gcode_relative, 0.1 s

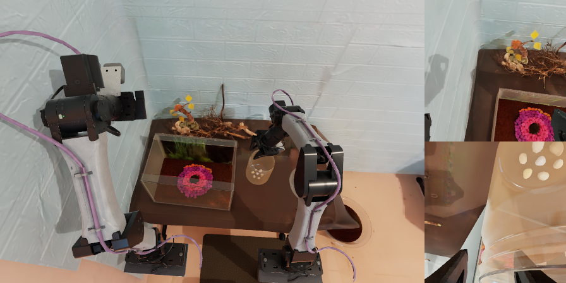R 371 -110 123, -7 44 -89, -94 -34 -9, 35. L 301 287 457, 72 7 -69, 11 -99 1, 90. Camera -101 28 914, 55 3 -84, 6 -100 0

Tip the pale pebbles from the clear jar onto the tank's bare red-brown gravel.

T1 G91 G1 X0.2 Y0.4 Z0.3 A0.0 B0.0 C0.0 S30.3
